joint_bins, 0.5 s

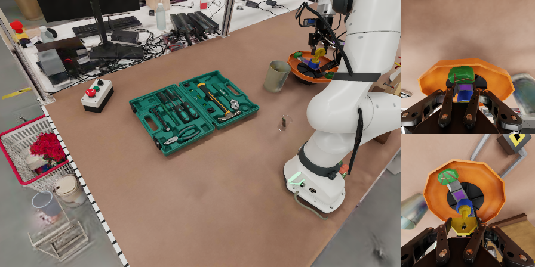R joints -12 36 58 -111 -5 123 72, 367 -70 161, -41 22 -89, -43 -90 -2, 66. L joints -37 35 -37 -113 77 132 63, 309 -62 91, 53 -6 -85, 12 99 0, 44. Camera -51 1145 757, 46 -46 -76, -63 -77 8

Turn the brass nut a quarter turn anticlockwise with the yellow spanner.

149 149 124 165 103 82 86 77 128 128 128 128 128 128 128 10
